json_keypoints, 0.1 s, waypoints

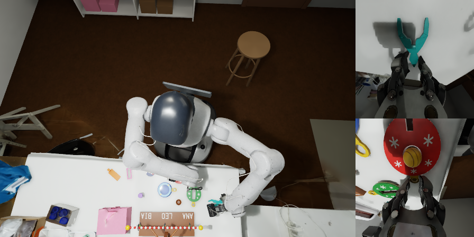R 269 139 12, 1 3 -100, -100 -2 -1, 23. L 351 369 13, 4 -7 -100, -87 -49 0, 22. Camera 328 77 1340, -31 -8 -95, -25 97 0
{"right": {"points": [268.1, 135.5, 131.9, 291.0, 139.0, 12.2, 247.6, 138.3, 11.7]}, "left": {"points": [346.8, 377.1, 132.1, 332.9, 358.3, 12.6, 369.7, 379.1, 12.5]}}

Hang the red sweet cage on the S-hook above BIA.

{"right": {"points": [268.6, 134.1, 170.3, 279.7, 137.3, 50.4, 259.7, 137.0, 50.2]}, "left": {"points": [346.6, 376.8, 172.2, 343.1, 363.3, 52.6, 360.5, 373.2, 52.6]}}
